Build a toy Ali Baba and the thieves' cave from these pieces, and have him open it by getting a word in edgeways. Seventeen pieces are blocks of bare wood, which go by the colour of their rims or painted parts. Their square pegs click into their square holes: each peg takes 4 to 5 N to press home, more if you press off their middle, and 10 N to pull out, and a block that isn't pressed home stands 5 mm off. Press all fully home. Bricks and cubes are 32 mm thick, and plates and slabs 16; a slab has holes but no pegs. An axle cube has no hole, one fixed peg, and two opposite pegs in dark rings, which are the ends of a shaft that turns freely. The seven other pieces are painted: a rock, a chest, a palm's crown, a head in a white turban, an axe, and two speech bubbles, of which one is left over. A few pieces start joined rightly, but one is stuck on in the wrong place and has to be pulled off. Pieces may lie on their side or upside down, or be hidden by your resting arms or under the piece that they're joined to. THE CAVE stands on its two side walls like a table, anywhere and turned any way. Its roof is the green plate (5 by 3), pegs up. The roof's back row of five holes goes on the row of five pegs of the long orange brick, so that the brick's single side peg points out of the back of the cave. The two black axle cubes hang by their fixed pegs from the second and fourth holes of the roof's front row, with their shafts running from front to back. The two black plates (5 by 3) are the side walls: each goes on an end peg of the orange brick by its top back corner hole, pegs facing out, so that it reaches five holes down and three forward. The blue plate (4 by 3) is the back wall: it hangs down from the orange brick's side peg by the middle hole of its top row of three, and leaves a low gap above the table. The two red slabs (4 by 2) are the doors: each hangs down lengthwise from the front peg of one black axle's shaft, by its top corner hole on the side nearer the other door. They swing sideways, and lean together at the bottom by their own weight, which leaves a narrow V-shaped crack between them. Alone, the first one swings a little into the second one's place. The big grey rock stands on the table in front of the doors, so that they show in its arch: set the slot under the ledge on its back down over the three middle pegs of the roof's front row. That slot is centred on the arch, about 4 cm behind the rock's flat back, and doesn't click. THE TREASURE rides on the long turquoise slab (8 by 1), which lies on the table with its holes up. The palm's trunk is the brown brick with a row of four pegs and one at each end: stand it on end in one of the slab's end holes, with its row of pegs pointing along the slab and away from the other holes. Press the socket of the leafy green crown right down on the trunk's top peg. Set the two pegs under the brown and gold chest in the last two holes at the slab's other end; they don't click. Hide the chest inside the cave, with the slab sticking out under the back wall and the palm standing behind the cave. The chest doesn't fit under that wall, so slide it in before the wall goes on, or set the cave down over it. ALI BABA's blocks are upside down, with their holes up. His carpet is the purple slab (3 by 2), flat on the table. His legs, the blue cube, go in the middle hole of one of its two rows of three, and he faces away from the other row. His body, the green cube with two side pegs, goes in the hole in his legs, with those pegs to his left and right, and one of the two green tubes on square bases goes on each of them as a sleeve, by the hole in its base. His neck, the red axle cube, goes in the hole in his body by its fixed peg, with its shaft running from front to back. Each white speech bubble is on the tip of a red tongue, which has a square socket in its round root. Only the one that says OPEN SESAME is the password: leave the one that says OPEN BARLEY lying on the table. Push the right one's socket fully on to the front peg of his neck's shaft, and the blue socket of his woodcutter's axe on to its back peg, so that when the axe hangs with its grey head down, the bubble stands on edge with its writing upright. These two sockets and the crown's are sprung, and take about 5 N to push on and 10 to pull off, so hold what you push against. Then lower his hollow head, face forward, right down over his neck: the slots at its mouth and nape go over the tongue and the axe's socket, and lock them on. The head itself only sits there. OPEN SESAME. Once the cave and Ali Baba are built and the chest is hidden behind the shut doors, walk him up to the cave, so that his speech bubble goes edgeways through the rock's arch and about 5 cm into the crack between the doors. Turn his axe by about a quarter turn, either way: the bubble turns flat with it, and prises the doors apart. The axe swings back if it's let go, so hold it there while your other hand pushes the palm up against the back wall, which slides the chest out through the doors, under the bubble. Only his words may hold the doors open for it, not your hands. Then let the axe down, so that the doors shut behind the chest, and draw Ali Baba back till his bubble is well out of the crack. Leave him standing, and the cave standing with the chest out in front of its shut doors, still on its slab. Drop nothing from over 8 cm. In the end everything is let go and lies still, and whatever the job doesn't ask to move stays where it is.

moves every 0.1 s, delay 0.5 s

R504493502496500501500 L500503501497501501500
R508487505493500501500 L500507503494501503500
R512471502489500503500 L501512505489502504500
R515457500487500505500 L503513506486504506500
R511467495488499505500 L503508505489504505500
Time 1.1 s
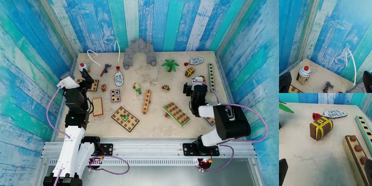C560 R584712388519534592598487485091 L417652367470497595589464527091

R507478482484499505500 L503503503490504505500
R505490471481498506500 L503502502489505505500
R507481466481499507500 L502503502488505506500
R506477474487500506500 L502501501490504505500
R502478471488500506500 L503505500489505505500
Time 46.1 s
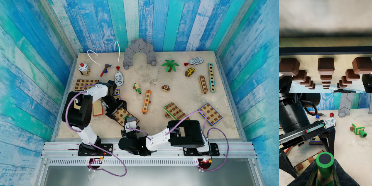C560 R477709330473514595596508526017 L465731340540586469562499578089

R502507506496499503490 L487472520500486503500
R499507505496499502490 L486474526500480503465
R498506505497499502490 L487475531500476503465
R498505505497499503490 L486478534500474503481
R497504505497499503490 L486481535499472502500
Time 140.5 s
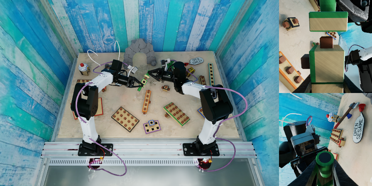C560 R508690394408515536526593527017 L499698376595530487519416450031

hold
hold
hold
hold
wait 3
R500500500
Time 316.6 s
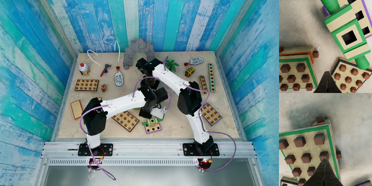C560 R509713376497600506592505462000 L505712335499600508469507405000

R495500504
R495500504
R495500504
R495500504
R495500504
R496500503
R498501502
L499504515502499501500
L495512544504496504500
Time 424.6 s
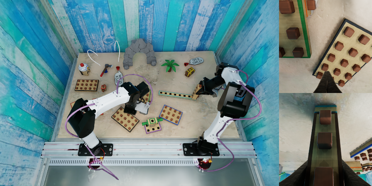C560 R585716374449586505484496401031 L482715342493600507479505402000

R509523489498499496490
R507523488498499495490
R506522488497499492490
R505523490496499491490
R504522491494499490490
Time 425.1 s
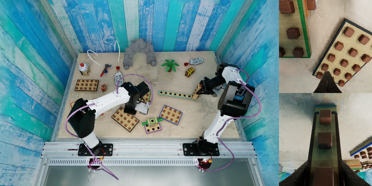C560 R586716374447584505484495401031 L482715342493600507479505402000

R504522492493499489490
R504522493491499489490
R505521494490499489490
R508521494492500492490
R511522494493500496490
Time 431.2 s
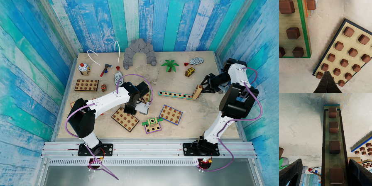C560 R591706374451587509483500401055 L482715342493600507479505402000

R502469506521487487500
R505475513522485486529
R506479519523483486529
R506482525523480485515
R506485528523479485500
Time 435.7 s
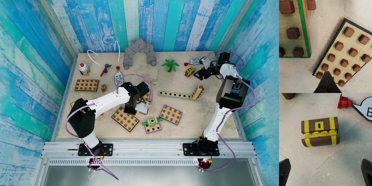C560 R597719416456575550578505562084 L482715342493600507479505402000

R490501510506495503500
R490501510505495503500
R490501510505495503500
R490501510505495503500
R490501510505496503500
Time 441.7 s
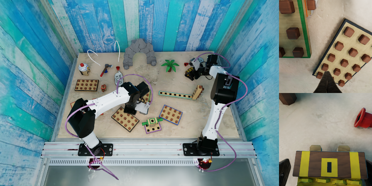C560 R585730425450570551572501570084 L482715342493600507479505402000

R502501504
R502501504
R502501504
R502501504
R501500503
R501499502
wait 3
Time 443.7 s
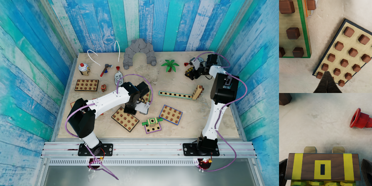C560 R586730426452571552573499569065 L482715342493600507479505402000

hold
hold
hold
hold
R499489500
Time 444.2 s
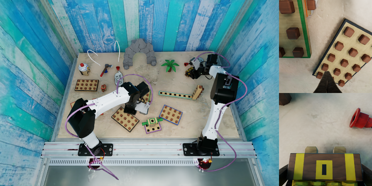C560 R586730426452571552573499568060 L482715342493600507479505402000

R499479500
R500469499
R501462496499501500490
R513467485497505498490
R525471476495510495490
R524474477496509495490
R531479472495510493490
R537487467493511492490
R541492460490513491490
R542491456489513490490
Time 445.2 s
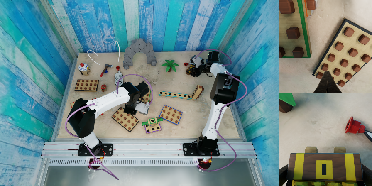C560 R587724426454572551574500567060 L482715342493600507479505402000

R540489455490512490490
R537490453489511489490
R527491461491508492490
R525493459491507491490
R525494454490507491490
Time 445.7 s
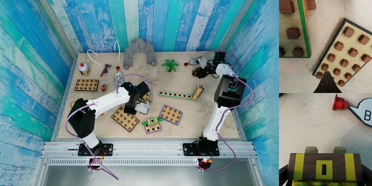C560 R597722419465578551581498558060 L482715342493600507479505402000

R528494447488508490490
R524491457490506492490
R522492455490505492490
R519495451488504492490
R520496442486505491490
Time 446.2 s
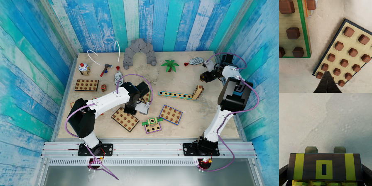C560 R609722406479587545588497547060 L482715342493600507479505402000

R517493452488504492490
R515493450488503492490
R513494446486503492490
R513496437484504492490
R511495447486503493490
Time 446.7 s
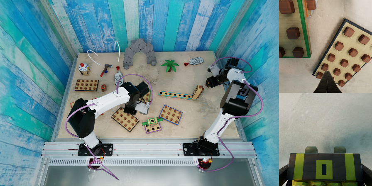C560 R616722395488592538591495541060 L482715342493600507479505402000

R508495446486503494490
R506496443484502494490
R505497434482503494490
R505495444485502495490
R502495443484501495490
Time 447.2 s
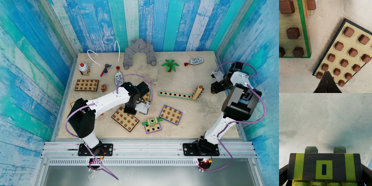C560 R622722382497596527593493536060 L482715342493600507479505402000

R498496440482500495490
R496497432480501495490
R497495442483500496490
R495495442482500496490
R492495440481499497490
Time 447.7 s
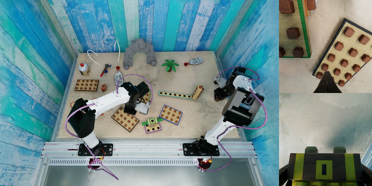C560 R624723368502599514595493532060 L482715342493600507479505402000

R489496438480499497490
R486496438479499498490
R486495443480498498490
R485496446481498498490
R489494455485499498490
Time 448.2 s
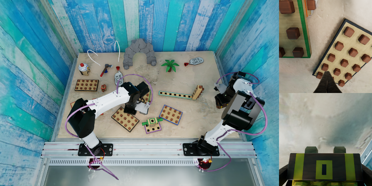C560 R623723353507600499595494531060 L482715342493600507479505402000

R488494460486498498490
R487494464487498498490
R485495463486498499490
R486494464487499499490
R489493466488499499490
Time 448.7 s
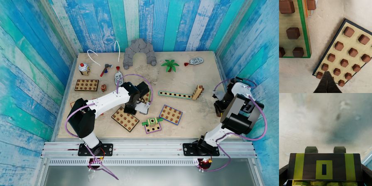C560 R621724342508599486595497532060 L482715342493600507479505402000

R489493467488499499490
R488494467488498499490
R487494466487498499490
R488493467488498499490
R491492469489499499490
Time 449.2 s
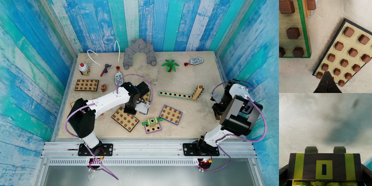C560 R618725337510597480594498533060 L482715342493600507479505402000

R493492471490499499490
R494492472491499499490
R494492472491499499490
R494492473491499499490
R494493473491499500490
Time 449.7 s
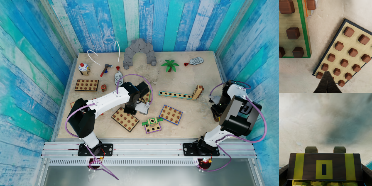C560 R616725335510597476594498535060 L482715342493600507479505402000

R494493473491499500490
R494493473491499500490
R494493473490499500490
R494493473491499500490
R494493473491499500490
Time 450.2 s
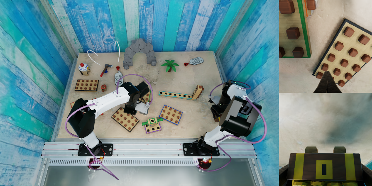C560 R616725335511597476594498534060 L482715342493600507479505402000

R494493473491499500490
R494493473491499500490
R494493473491499500490
R494493476491499500490
R496495482493499500490
R497497488494499500490
R497498491496500501490
R497498493496500501490
R497499493497500501490
R498499494
R498499494
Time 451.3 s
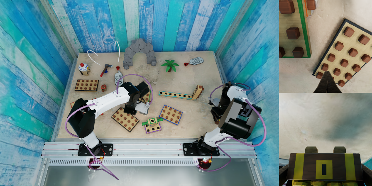C560 R615724330512595471594499535060 L482715342493600507479505402000

R498499494
R498499494
R498499494
R498499494
R498499495
R498499496
R499499497
R499500498
hold
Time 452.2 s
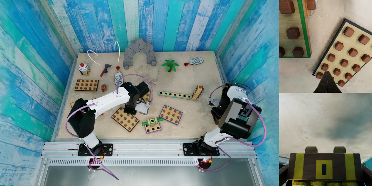C560 R615723329511595470594500535060 L482715342493600507479505402000

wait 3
R500502499498500499490
R500505500
R499505500
R499508501497500500490
R500510502497500500490
R500511502497500500490
R500513503
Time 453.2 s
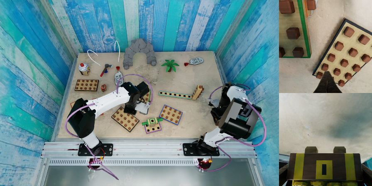C560 R614723328511594468594501535060 L482715342493600507479505402000

R501514504498499499490
R502513505
R502514506
R502514506
R502515506
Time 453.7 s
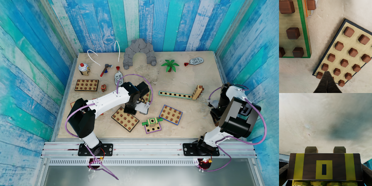C560 R614725327511593466594501535060 L482715342493600507479505402000

R502515507
R502514507
R502514507
R502511506
R502509506
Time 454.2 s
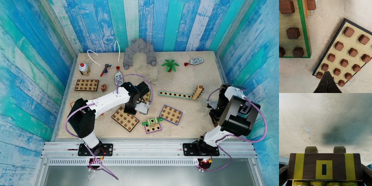C560 R614727327512592464593502535060 L482715342493600507479505402000

R502508506
R502508506
R502508506
R502507505
R502507505
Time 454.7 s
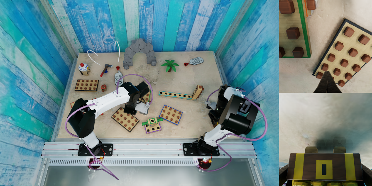C560 R614730327512593464593502535060 L482715342493600507479505402000

R501507505
R501507505
R501507505
R501507505
R502507505
R501506504
R501503503
R501502503
R501502502
R501502502
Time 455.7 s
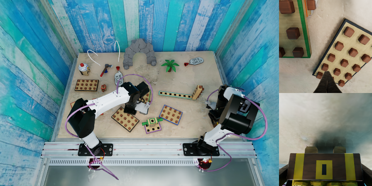C560 R614731328512592464593502536060 L482715342493600507479505402000

R501502502
R501502502
R501502502
R501502502
R501502502
R500500500
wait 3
R499499500500500500525
R498497500500500500525
R499497500500500500522
R499497500
R499497500
R499497500
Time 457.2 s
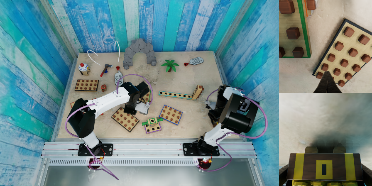C560 R614731328513592464593501536061 L482715342493600507479505402000

R499497499
R499497499
R499497500
R499497500
R499497500
R499497499
R499497500
R499497500
R499497500
R499497499
R499497499
R499497499
R499497499
R499497499
R499497499
R499498499
R499498499
R500498500
R500498500
R500498500
R500498500
R498489503
R497480507
R496470512
R496466513
R495467509503501502500
R494469505505501504500
R493470502510501507500
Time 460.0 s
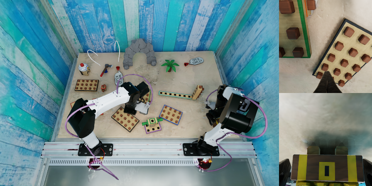C560 R613730328513592463593502536083 L482715342493600507479505402000

R493470502514500510500
R494472499519499513500
R496474497522498515500
R496481495524497516500
R495488493525495516500
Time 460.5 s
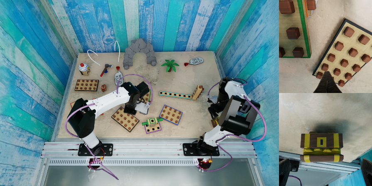C560 R613717333515594468593498537083 L482715342493600507479505402000

R495501491525494516500
R496509490526493515500
R499516495528493512500
R502518501529493508500
R503513509524493503500
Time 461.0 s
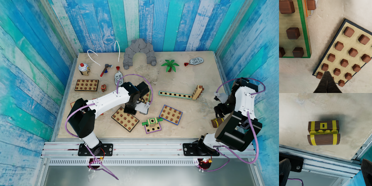C560 R614707330505599490594499533083 L482715342493600507479505402000

R506511512523493501500
R508509512521495499500
R508510508520497499500
R507506510516496498500
R508504512516496498500
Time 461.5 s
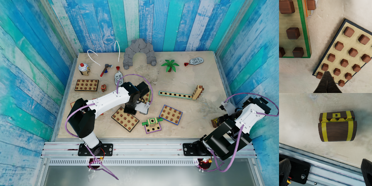C560 R613713319487598514595508530083 L482715342493600507479505402000

R509505512516497498500
R509507510516498498500
R509504512514497499500
R510500516513496498500
R510498516511496499500
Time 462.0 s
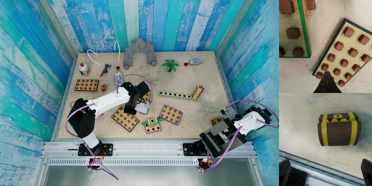C560 R613716318485595526594506533083 L482715342493600507479505402000

R509497514510497498500
R509497513509498498500
R510496512509498497500
R510496512509498497500
R510496512508499497500
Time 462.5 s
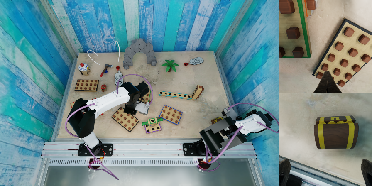C560 R614718319483593533594505534083 L482715342493600507479505402000

R510496512508499497500
R510496512508499497500
R510496511508499497500
R510496511508499497500
R510496511508499497500
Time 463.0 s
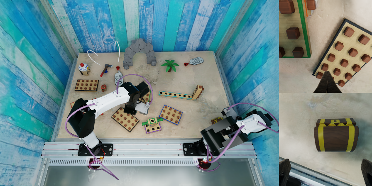C560 R614718319482592534593505535083 L482715342493600507479505402000

R510496511508499497500
R510496511508499497500
R509497510507499498500
R508497509506500498500
R508497508506500498500
R507496508506500498500
R507496508506500498500
R507497507506500498500
R507497507506500498500
